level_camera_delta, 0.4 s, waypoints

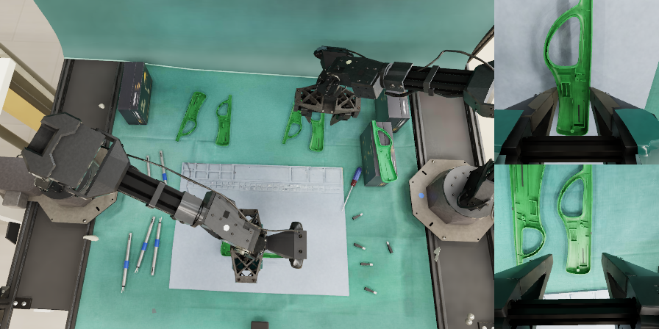R 186 825 418, 0 100 0, 99 0 -13, 49. L -4 851 92, 0 100 0, -3 0 -100, 30. Camera 890, 0 94 33, 100 0 0

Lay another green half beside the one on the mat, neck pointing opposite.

R502535496500499500499 L509512497500500500488
